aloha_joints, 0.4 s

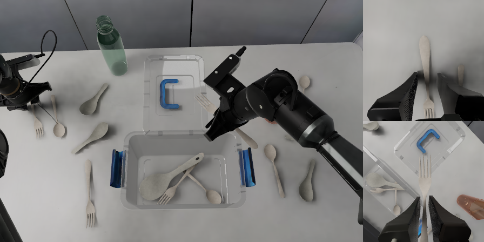R joints 31 96 -79 2 60 -12, 330 -99 199, 26 19 -95, 67 -74 3, 14. L joints 15 139 -108 -2 60 -3, 476 438 17, 9 3 -100, 34 -94 0, 32. Camera 45 10 834, 40 -2 -92, -5 -100 0
[0.269, 2.422, -1.891, -0.032, 1.046, -0.046, 0.34, 0.537, 1.676, -1.385, 0.044, 1.041, -0.217, 0.15]

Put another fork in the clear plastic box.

[0.268, 2.426, -1.867, -0.036, 1.009, -0.037, 0.00, 0.642, 1.675, -1.372, 0.105, 1.043, -0.500, 0.00]
